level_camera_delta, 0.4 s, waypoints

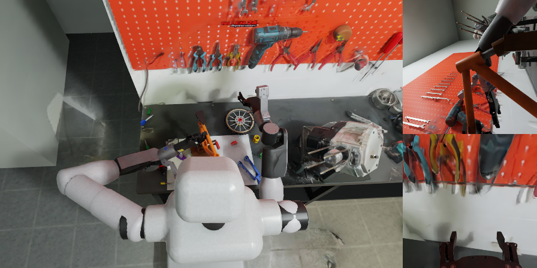R 223 911 700, -19 25 95, 98 2 19, 70. L 22 889 471, 88 -36 29, 33 93 15, 15. Camera 1152, 1 88 47, 100 -1 0

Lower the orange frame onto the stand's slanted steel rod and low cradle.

L498502501493497502485
